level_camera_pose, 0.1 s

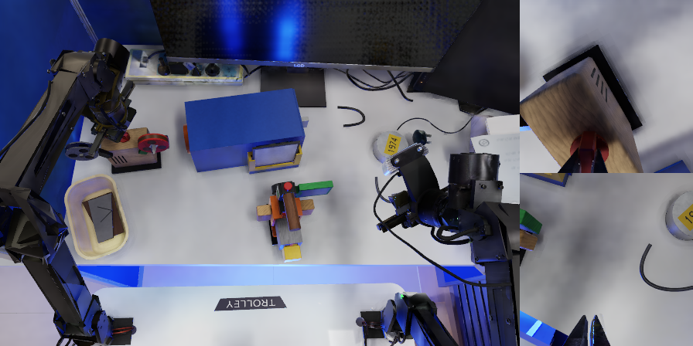R 265 657 211, -24 87 44, 88 1 47, 5. L -281 734 380, -13 99 7, 37 -1 93, 9. Camera 856, 2 93 37, 100 -3 0
R566664303476587544588501547005 L430684345487599507537499593009

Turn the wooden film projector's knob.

R568664303478586545590500543004 L430684345487599507542499591000
